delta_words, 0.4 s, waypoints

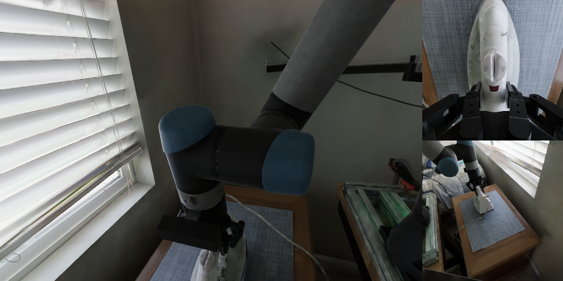R -21 361 315, 6 98 19, -95 0 32, 31. Camera 500, -3 37 93, 100 8 0

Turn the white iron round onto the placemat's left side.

R right 1 down 22 tipaway 0 close 31
